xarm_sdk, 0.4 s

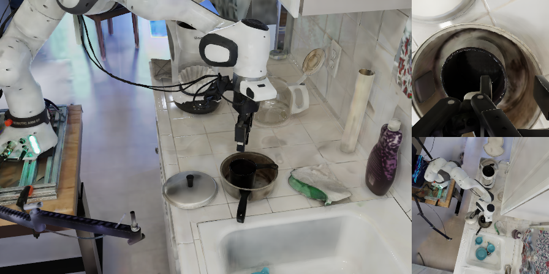R 634 -348 111, -7 -11 -99, 45 88 -14, 39. Camera 351 -1324 870, 14 80 -59, 98 -18 0
arm.set_servo_cartesian([634.0, -348.0, 110.9, -172.2, -0.8, 152.8])
arm.set_gripper_position(393)

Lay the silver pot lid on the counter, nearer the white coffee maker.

arm.set_servo_cartesian([547.2, -359.9, 117.7, -176.6, -0.4, 154.6])
arm.set_gripper_position(388)
